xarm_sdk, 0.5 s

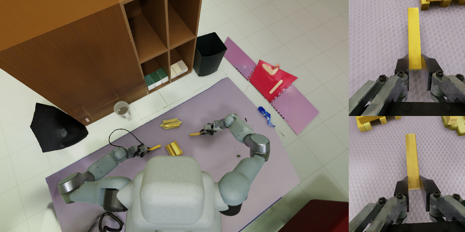R 429 -193 65, -10 63 -77, 99 16 1, 17. L 299 193 37, 27 -58 -77, -91 -42 0, 17. Camera 30 -10 1505, 35 1 -94, 2 -100 -1
right.set_servo_cartesian([429.0, -193.4, 64.7, 179.5, -39.7, 99.5])
right.set_gripper_position(140)
left.set_servo_cartesian([299.3, 193.4, 37.3, -179.7, -39.8, -65.4])
left.set_gripper_position(141)

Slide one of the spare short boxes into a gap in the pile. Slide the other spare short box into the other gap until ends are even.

right.set_servo_cartesian([381.8, -141.0, 50.7, 179.8, -39.7, 115.2])
right.set_gripper_position(115)
left.set_servo_cartesian([262.7, 169.0, 37.1, -180.1, -40.0, -61.6])
left.set_gripper_position(108)
